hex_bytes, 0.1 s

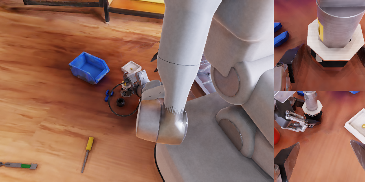R 82 742 813, -70 71 -12, -18 0 98, 74. L -52 854 764, -43 65 63, 83 1 56, 70. Camera 867, 0 75 66, 100 0 0

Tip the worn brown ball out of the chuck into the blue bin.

80080080080080080045C8008008008008008004ED
